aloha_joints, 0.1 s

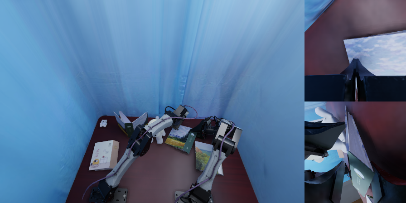R joints -29 137 96 -62 -64 -12, 394 -281 38, 36 83 -42, -20 -37 -91, 43. L joints -43 147 131 -43 -7 -1, 444 -158 25, 46 -26 -85, -62 -78 -9, 0. Camera -115 -22 881, 69 4 -72, 5 -100 -1
[-0.750, 2.565, 2.290, -0.748, -0.120, -0.016, 0.00, -0.515, 2.391, 1.669, -1.077, -1.126, -0.211, 0.50]

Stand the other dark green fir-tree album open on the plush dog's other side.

[-0.749, 2.571, 2.298, -0.773, -0.109, -0.008, 0.00, -0.493, 2.341, 1.644, -1.040, -1.188, -0.163, 0.50]
